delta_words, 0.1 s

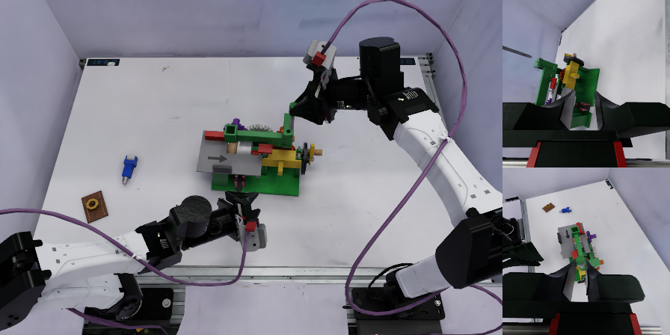R 78 651 505, -87 36 33, 36 2 93, 17. L -6 802 350, 85 29 43, 12 70 -71, 37. Camera 955, -2 88 48, 100 2 0

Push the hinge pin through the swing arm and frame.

R left 2 down 7 away 3 tipaway 1 close 17 L right 0 tipaway 0 close 1
